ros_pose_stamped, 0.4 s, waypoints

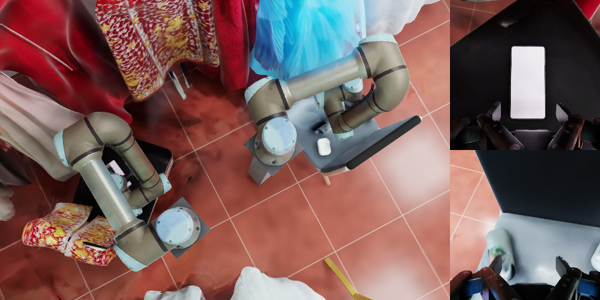R -109 -650 486, -33 -1 -94, -4 100 1, 87. L 344 317 458, 14 -1 -99, -6 -100 0, 88. Camera -143 136 2888, 12 -11 -99, -66 -76 0
right_pose: {position: {x: -0.1087, y: -0.6501, z: 0.4862}, orientation: {x: 0.023, y: -0.986, z: 0.001, w: 0.167}}
right_gripper: {position: 0.0871}
left_pose: {position: {x: 0.3444, y: 0.3171, z: 0.4585}, orientation: {x: 0.997, y: -0.031, z: 0.070, w: 0.002}}
left_gripper: {position: 0.0876}

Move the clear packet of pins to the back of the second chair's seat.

right_pose: {position: {x: -0.1086, y: -0.7079, z: 0.4700}, orientation: {x: 0.128, y: -0.976, z: 0.020, w: 0.173}}
left_pose: {position: {x: 0.3443, y: 0.3170, z: 0.4585}, orientation: {x: 0.997, y: -0.031, z: 0.070, w: 0.003}}
